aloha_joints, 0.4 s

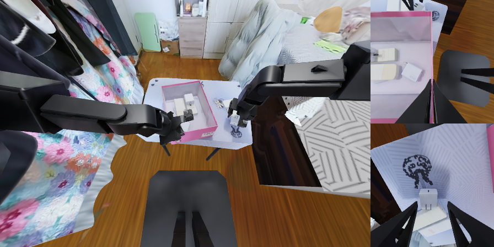R joints -82 42 109 -103 25 67 -12, 499 -227 38, 1 2 -100, 35 94 2, 60. L joints 69 -42 -105 129 62 13 -43, 386 37 95, 11 -55 -82, -98 -19 -1, 2. Torso joints 120. Base. Camera 220 24 472, 49 0 -87, 0 -100 0
[1.212, -0.726, -1.839, 2.243, 1.076, 0.230, -0.757, 0.02, -1.435, 0.732, 1.898, -1.793, 0.440, 1.161, -0.214, 0.60, 0.120, 0.000, 0.000, 0.000]

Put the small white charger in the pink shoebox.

[1.212, -0.725, -1.837, 2.240, 1.074, 0.230, -0.752, 0.00, -1.415, 0.727, 1.903, -1.777, 0.449, 1.145, -0.214, 0.61, 0.120, 0.000, 0.000, 0.000]
